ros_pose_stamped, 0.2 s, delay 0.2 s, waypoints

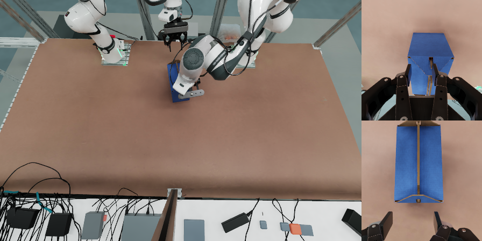R 146 -9 248, 28 6 -96, 16 -99 -1, 67. L 397 56 224, -28 -3 -96, 20 -98 -2, 42. Camera 839 28 932, -32 0 -95, -2 100 1
right_pose: {position: {x: 0.1460, y: -0.0089, z: 0.2484}, orientation: {x: -0.986, y: -0.080, z: -0.145, w: 0.017}}
right_gripper: {position: 0.0674}
left_pose: {position: {x: 0.3972, y: 0.0557, z: 0.2237}, orientation: {x: 0.985, y: 0.099, z: -0.144, w: 0.002}}
left_gripper: {position: 0.0418}

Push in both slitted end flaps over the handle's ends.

right_pose: {position: {x: 0.1362, y: -0.0161, z: 0.3103}, orientation: {x: -0.987, y: -0.095, z: -0.126, w: 0.010}}
right_gripper: {position: 0.0882}
left_pose: {position: {x: 0.4171, y: 0.1190, z: 0.2675}, orientation: {x: 0.988, y: 0.086, z: -0.131, w: 0.016}}
left_gripper: {position: 0.0728}
